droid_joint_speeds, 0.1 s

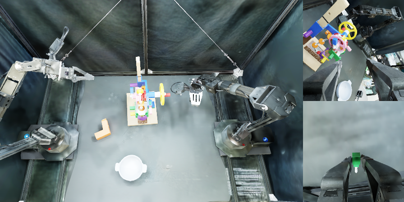R joints -47 -3 36 1 56 -37, 209 -263 70, 0 2 -100, 99 -16 0, 13. L joints 62 -38 20 -53 68 2, 147 211 420, 10 -91 -41, -55 -40 74, 42. Camera -251 -6 1043, 43 -2 -90, -2 -100 2

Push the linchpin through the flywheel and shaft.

[-0.03, -0.37, 0.14, 0.32, -0.17, -0.34, 1.00, 0.00, 0.00, 0.00, 0.00, 0.00, 0.00, 0.29]
